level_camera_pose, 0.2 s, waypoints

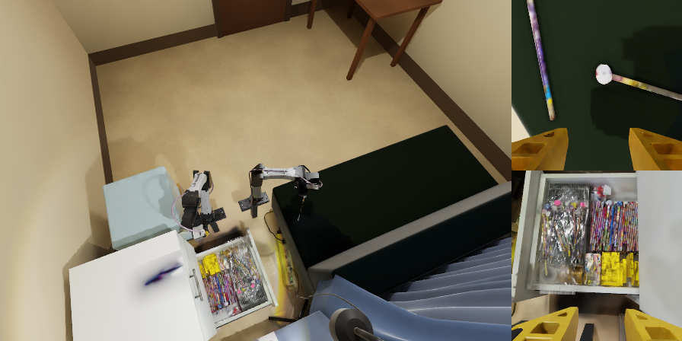R -285 1389 329, 22 82 -53, -93 1 -37, 30. L 301 1526 654, 20 98 3, -1 3 -100, 39. Camera 1914, 0 89 46, 100 0 0
R429847332522582447407501463030 L575882413520598503499503400039

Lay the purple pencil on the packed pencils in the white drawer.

L579881421525597501500501400040
